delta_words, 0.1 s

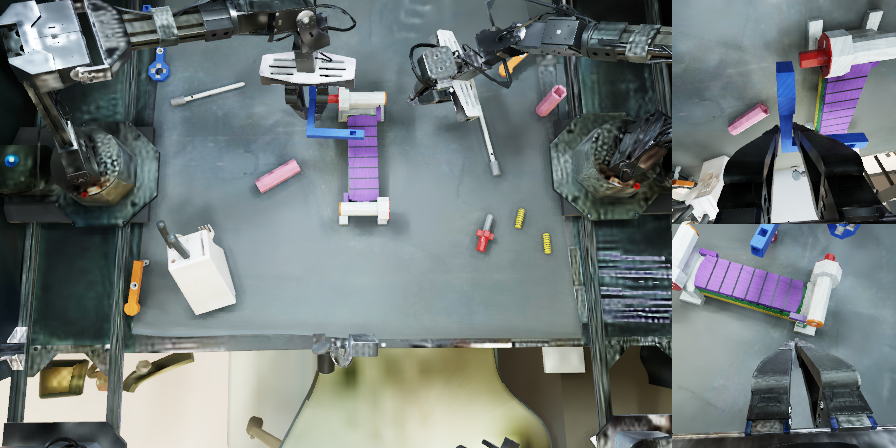R 128 932 395, -68 72 -15, -30 -8 95, 0. L -52 925 367, 5 95 -30, 99 -7 -7, 11. Camera 1039, -1 98 18, 100 1 0

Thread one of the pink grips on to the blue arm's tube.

R left 3 down 19 away 10 ccw 2 tipright 2 L left 6 down 24 away 6 tipaway 1 ccw 2 tipleft 3 close 11
